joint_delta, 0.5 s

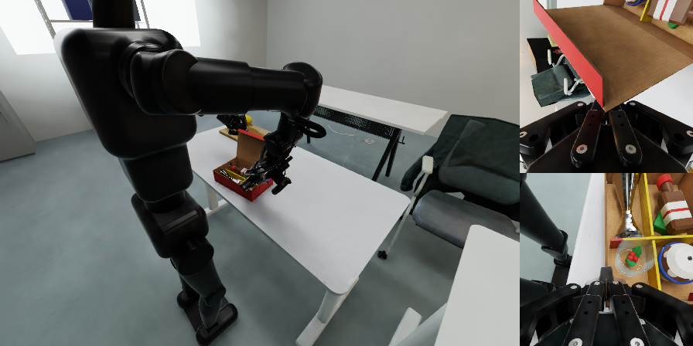R joints 78 -17 -46 81 63 12 -13, 271 -73 66, -6 56 -82, 99 15 3, 3. L joints -51 38 -14 -75 24 -17 9, 451 128 174, 45 -64 -62, -34 51 -79, 0. Camera -128 -590 602, 55 60 -58, 74 -67 1

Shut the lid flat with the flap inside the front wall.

R500500500500500500500497 L562605509264513635506500
